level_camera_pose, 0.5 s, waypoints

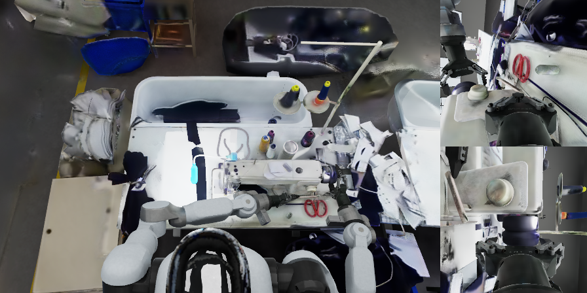R 464 1264 416, -9 28 96, 1 -96 28, 101. L 333 1364 330, 86 45 23, -41 89 -20, 0. Camera 1416, -1 92 39, 100 1 0
R616816354491528596501404528101 L583841333586545523459589480000

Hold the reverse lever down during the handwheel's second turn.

R614817354490576564500435576096 L583842332586547523457588479000
